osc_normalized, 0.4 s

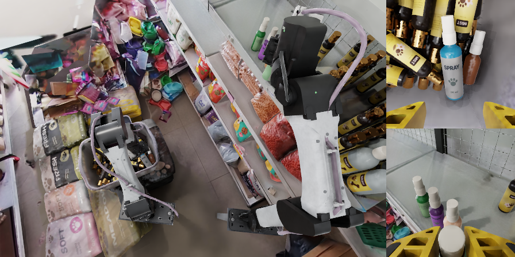R 441 -168 154, 90 -26 -35, -28 -96 0, 20. L 282 345 -502, 5 4 -100, 62 -78 0, 48. Camera 17 46 524, 39 2 -92, 9 -100 2

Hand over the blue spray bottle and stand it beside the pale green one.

[0.000, 0.004, 0.002, 0.001, 0.000, 0.005, 1.00, -0.003, -0.004, -0.002, -0.005, 0.008, -0.003, -0.01]
